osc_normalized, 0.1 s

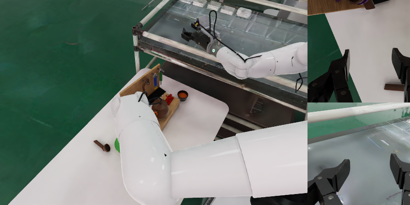R 636 -362 312, 89 -43 -16, -42 -90 11, 51. L 584 195 157, 48 -24 -85, -82 23 -53, 51. Camera 135 486 928, 40 -46 -79, -75 -66 0

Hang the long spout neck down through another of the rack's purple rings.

[0.001, -0.060, -0.042, 0.014, 0.033, -0.034, -0.08, -0.005, 0.029, -0.010, 0.040, -0.003, 0.001, -0.08]
